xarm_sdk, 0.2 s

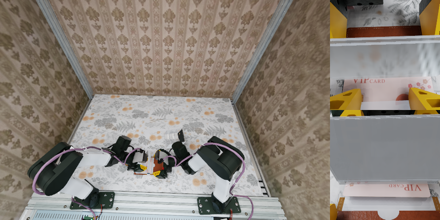R 180 13 18, -2 90 -43, 100 2 -1, 92. L 181 68 24, 0 -80 -60, -100 1 -1, 42. Camera -116 -40 837, 65 1 -76, 3 -100 1
right.set_servo_cartesian([180.4, 13.3, 18.3, -178.3, -64.5, 89.5])
right.set_gripper_position(842)
left.set_servo_cartesian([181.2, 68.1, 24.2, -179.4, -53.2, -91.0])
left.set_gripper_position(383)

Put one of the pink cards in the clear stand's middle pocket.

right.set_servo_cartesian([178.4, 22.9, 16.7, -178.4, -64.7, 89.5])
right.set_gripper_position(850)
left.set_servo_cartesian([180.1, 69.8, 22.3, -181.0, -52.4, -89.6])
left.set_gripper_position(375)
